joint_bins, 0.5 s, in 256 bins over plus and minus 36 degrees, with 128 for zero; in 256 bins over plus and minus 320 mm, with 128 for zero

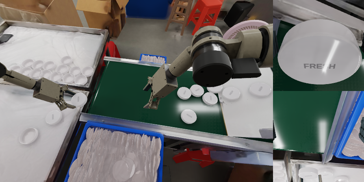R joints 28 95 159 73 102 -49 -15, 527 -39 178, 1 37 -93, -100 2 0, 75. L joints -23 47 11 -74 70 -60 52, 570 332 62, 8 -38 -92, 97 24 -2, 72. Base. Head 0 60. Camera 302 -1 637, 50 0 -87, 0 -100 0

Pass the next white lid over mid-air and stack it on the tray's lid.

128 128 128 128 128 128 128 254 147 53 129 94 139 141 150 188 128 128 128 128 128
